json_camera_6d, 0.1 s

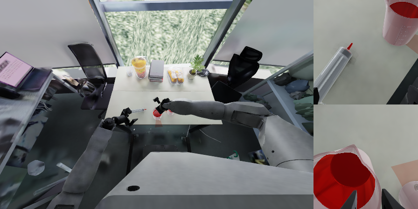R 32 47 810, -19 24 95, 76 -58 30, 25. L -194 93 741, 58 -17 80, 64 70 -32, 89. Base. Camera 874, 1 -44 -90
{"right": {"position": [0.032, 0.047, 0.810], "rotation": [-0.619, -0.782, 0.075, 0.762, -0.576, 0.296], "gripper": 0.025}, "left": {"position": [-0.194, 0.093, 0.741], "rotation": [0.504, -0.695, -0.513, 0.639, 0.700, -0.320], "gripper": 0.089}, "base": [0.000, 0.000, 0.000]}

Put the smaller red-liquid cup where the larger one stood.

{"right": {"position": [0.035, 0.036, 0.779], "rotation": [-0.618, -0.783, 0.069, 0.762, -0.576, 0.296], "gripper": 0.026}, "left": {"position": [-0.194, 0.093, 0.741], "rotation": [0.505, -0.695, -0.512, 0.639, 0.700, -0.319], "gripper": 0.090}, "base": [0.000, 0.000, 0.000]}
